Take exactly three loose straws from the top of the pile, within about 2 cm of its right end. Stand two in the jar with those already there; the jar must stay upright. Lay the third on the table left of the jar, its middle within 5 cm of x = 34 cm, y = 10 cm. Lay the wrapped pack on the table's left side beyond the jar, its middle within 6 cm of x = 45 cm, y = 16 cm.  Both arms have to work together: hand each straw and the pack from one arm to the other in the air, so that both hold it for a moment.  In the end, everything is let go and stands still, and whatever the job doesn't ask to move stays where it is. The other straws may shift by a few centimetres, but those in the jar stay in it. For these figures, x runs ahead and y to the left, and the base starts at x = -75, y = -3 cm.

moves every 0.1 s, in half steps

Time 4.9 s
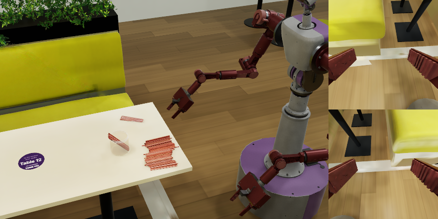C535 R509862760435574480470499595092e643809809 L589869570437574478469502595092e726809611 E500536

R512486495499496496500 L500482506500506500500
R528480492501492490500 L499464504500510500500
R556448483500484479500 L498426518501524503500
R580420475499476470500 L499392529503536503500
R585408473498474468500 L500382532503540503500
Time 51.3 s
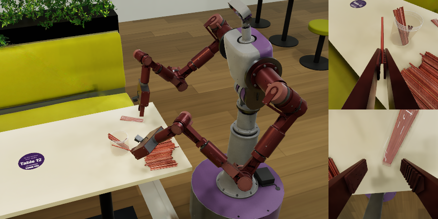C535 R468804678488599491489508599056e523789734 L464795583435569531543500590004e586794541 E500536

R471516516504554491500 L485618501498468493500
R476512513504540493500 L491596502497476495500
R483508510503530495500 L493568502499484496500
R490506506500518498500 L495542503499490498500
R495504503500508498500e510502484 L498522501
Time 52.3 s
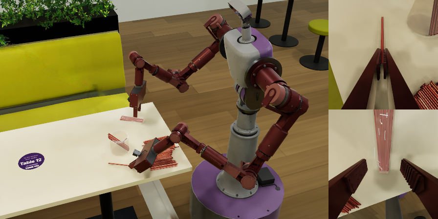C535 R463807681491600497521505598056e524787728 L461815583433572518526500597011e592800550 E500536

R502510500 L500502500500500498521
R500520498501500496500 L500498500500500500506
R502530499502500492500
R502534499504500493500 L504488499
R502532499504500493500 L511474499
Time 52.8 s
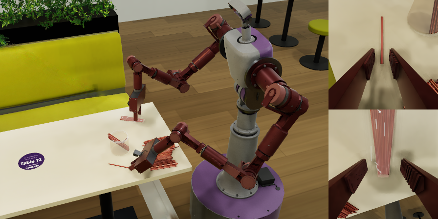C535 R463814681496600498522502598056e525788728 L462814584434573518526500596024e592800550 E500536

R502526499501500494500e510500486 L513460497
R500520498501500496500e510502486 L516454496
R502512499 L511468497
R502506500 L505482497
L502492499
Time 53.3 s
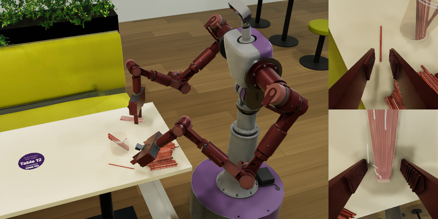C535 R464818680499600499522501598056e527788726 L465806584434572518527500596024e590799549 E500536

hold
hold
hold
R498500500500498498495 L503482505500506500500
R500500500500500498495 L507466512500512498500
R500500500500500500490 L515424522499528498500
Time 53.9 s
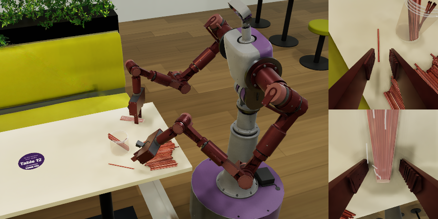C535 R464818680500600500521500598049e527788726 L466800586436573523534500594024e587796547 E500536

R500500500500500500490 L523386532499542498500
R500500500500500500490 L518400527499536498500
R500500500500500500490 L512424519499528498500
R500500500500500500490 L507454512500516498500
R500500498500500500490 L501472504500508500500
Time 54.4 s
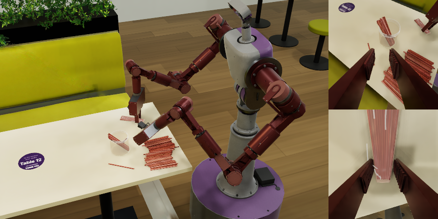C535 R464818680500600500521500598032e527788726 L470779591445574538556500583024e574787542 E500536

R500502500500500500490 L501492502
R500502500500500500490
R500500500500500500490
R500500500500500500495
R500500500500500500495
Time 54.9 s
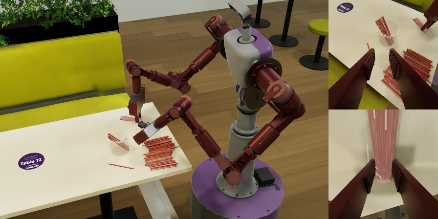C535 R464818680500600500521500598026e526788726 L470779591446575538558500582024e573786541 E500536

R500500500500500500495
R500482500500500500505 L501500506500502500532
R500462500 L499500512498506500532
R498458493497478503500 L500502525497514497512
R498458485494456507500 L499502537495520497500
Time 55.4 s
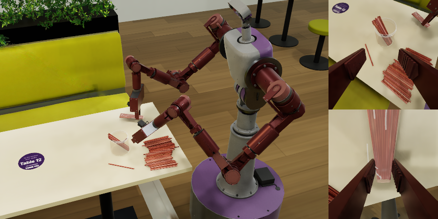C535 R464811679498600497510503600026e524786726 L470779594449576540563501577057e570785542 E500536

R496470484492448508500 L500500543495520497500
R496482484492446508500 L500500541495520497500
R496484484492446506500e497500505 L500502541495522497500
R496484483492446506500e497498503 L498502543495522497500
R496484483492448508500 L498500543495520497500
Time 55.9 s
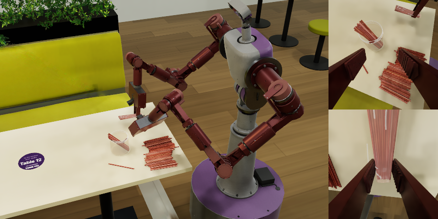C535 R463806675495599489462508592026e522785728 L470780604460580545577502564057e564780544 E500536

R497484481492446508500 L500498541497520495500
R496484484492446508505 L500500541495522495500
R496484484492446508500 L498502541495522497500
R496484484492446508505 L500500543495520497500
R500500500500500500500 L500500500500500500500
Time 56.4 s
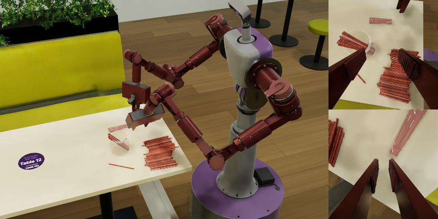C535 R461801670495597478423510563016e517784733 L470780616472583548588502548057e556774549 E500536

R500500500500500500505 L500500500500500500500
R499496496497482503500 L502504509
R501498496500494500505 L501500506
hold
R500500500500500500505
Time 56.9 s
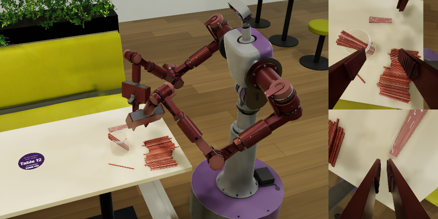C535 R461801669496597478420510559008e517783733 L470781615473584548588502548057e556774549 E500536

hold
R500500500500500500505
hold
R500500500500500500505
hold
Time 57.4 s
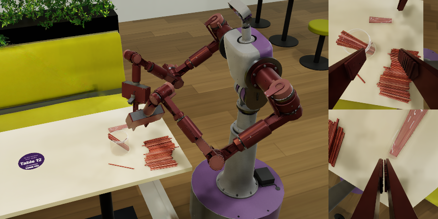C535 R461801669496597478420510559001e517783733 L470781615473584548588502548057e556774549 E500536

R500500500500500500505
hold
hold
R492504498502508499540
R484508496505516497540
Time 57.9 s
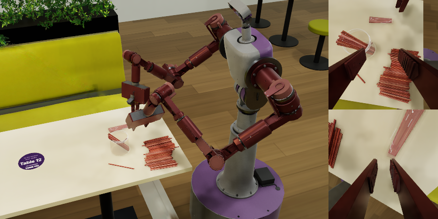C535 R461801670496598479422510561020e517783733 L470781615473584548588502548057e556774549 E500536

R469516492514532493536
R453522488521546491516
R448524485521548491500e485450437
R450524486521550491500e496444417
R471544491514532493500
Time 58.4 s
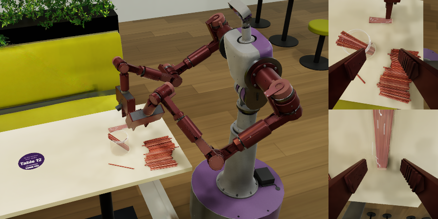C535 R449808667499600498455501589056e514772719 L470781615473584548588502548057e555774549 E500536

R489558493505510497500
R497544497
R500524500
R500510500
hold
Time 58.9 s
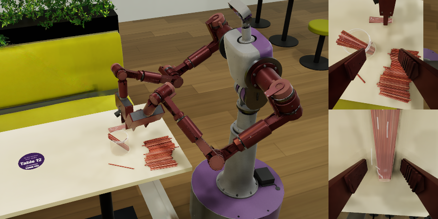C535 R448816666500600499457501590056e515773717 L470781615472584548588502548057e556774549 E500536

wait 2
R500502502
R500506502
R500506502
R500504502
R500504502
R502506500
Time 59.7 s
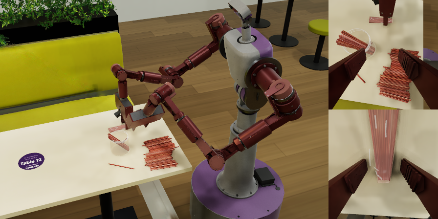C535 R448817666500600499458501591056e515773717 L470781615472584548588502548057e556774549 E500536

R502506500
R500506500
R500506500
R500504500
R500504500e507500489
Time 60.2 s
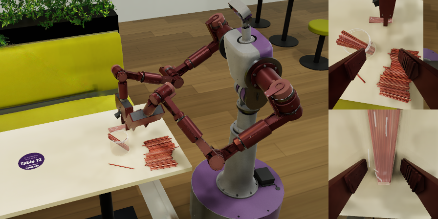C535 R448818666500600499458501591056e516774717 L470781615472584548588502548057e556774549 E500536

R500506500e507500489
R500500500
R500500500
R502502500
R502498500
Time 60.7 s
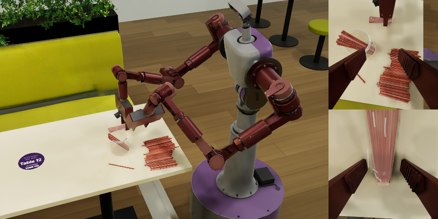C535 R448818666499600499458501591056e517774716 L470781615472584548588502548057e556774549 E500536

R500496500
hold
R500500500500500500495
R502500500500500500495
R500500500500500500490
R500500502500500500490
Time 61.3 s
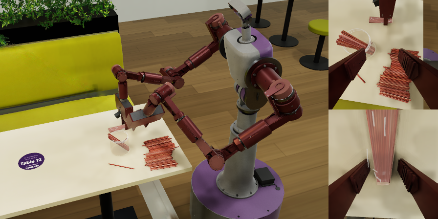C535 R448818666500600499458501591045e517774716 L470781615472584548588502548057e556774549 E500536

R500500500500500500490
R500500500500500500490
R500500500500500500490
R500502500500500500490
R500500500500500500490
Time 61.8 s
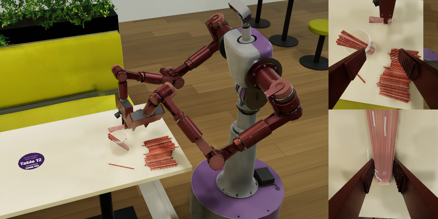C535 R448818666500600499458501591028e517774716 L470781615472584548588502548057e556774549 E500536

R500500500500500500490
R500500500500500500490
R500500500500500500495
R500502500500500500495
R500502500500500500495
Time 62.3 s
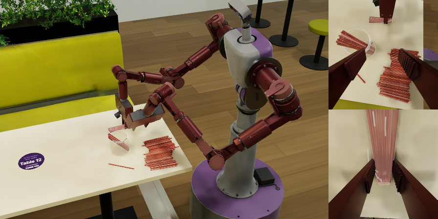C535 R448818666500600499458501591026e517774716 L470781615472584548588502548057e556774550 E500536

R502482500500500500505 L499500504500502500500
R500462500 L498500508498504500500
R505454497495478503500 L500502516499508498500
R514454495488456505500 L500502525499512498500
R516464494486450505500 L500500527496514499500
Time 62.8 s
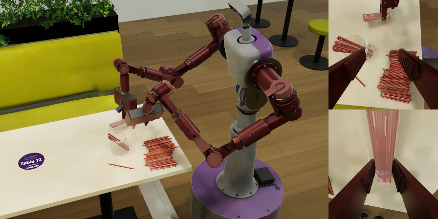C535 R449808665498600495443503582026e516773717 L470781619476584548590501543057e554772551 E500536

R516474494486448505500 L499500529496514499500
R518478494486446507500 L499500529497512497500
R517478496486446507500 L500500527497512497500
R517478496488448507500 L499502529499514498500
R516476494488448507500e502508509 L499502531499512498500
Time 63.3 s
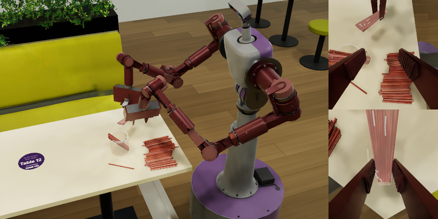C535 R454801663498598480407506536026e515777723 L470781627484586548595501530057e549767556 E500536

R516476494486446505500e501504504 L496504532498508500500
R518478494486446505500 L494506532498506500500
R518478494486448505500 L492510531
R518476494486448507500 L492510531
R514482495488458505500 L494510523
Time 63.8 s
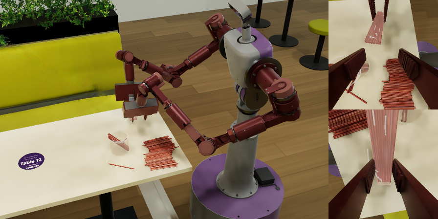C535 R459795661506595468401501486026e514777726 L468783635487587548596500526057e546765561 E500536

R509486498493470502500 L496506517e495492497
R506492500496482501500 L500504510e497490489
R502496499498492501500 L500502508
Re506500491
Re506502491
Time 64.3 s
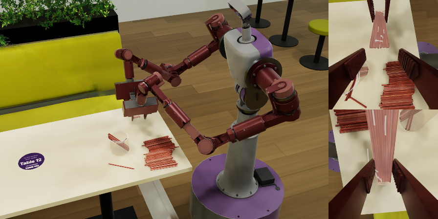C535 R460793661508594467403499474026e513777727 L468784638487587548597500526057e545764561 E500536

hold
hold
hold
L495508513500500500495
L489514526500500500495
L486518538500500500490
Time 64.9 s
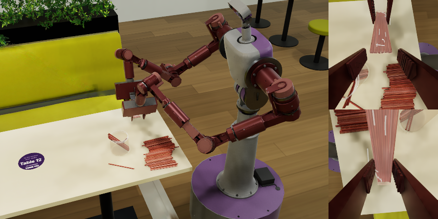C535 R460793661508594467403499474026e513777726 L466786641487587548596500527051e545763563 E500536

L485522546500500500490
L490516533500502500490
L496508516500502500490e493486494
L498502508500500500490e495488486
L498500500500500500490
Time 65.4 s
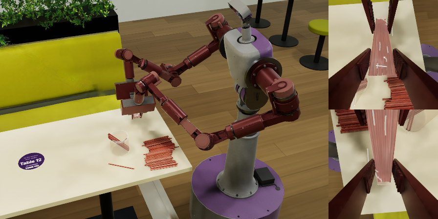C535 R460793661509594467404499474026e513777726 L465788648487587548597500525036e543761566 E500536

L500502500500500500490
L500502500500500500495
L500500500500500500495
L500500500500500500495
L500502500500500500505
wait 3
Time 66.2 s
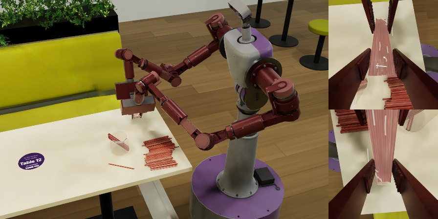C535 R460793661509594467404499474026e513777726 L465788648487587548597500525035e543761566 E500536

R500502500500500500534
R500500500500500500534
R502500500500500500515
hold
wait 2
R499500504 L504490483
